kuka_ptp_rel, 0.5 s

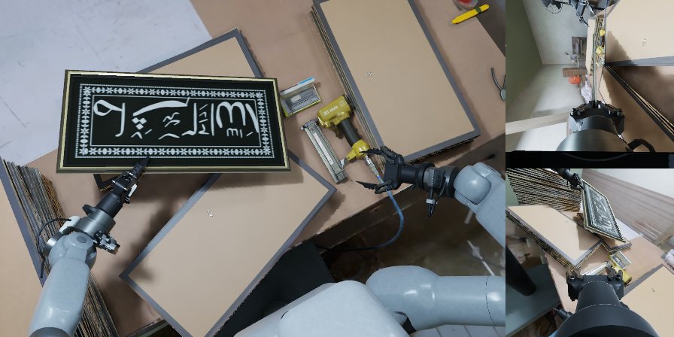R joints -35 -50 -43 125 61 33 -28, 300 -369 156, 59 50 -64, 79 -54 31, 80. L joints 96 60 -28 -106 -8 -24 -45, 554 123 259, 50 -82 -29, -10 28 -95, 10. Camera 178 29 1363, 21 -11 -97, -47 -88 0

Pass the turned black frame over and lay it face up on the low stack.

R: PTP_REL {A1 19.88, A2 -11.65, A3 -21.79, A4 7.21, A5 -43.07, A6 -6.49, A7 23.39}
L: PTP_REL {A1 11.88, A2 3.72, A3 -7.89, A4 2.25, A5 -24.33, A6 6.98, A7 5.60}
L: GRIP(0.0)
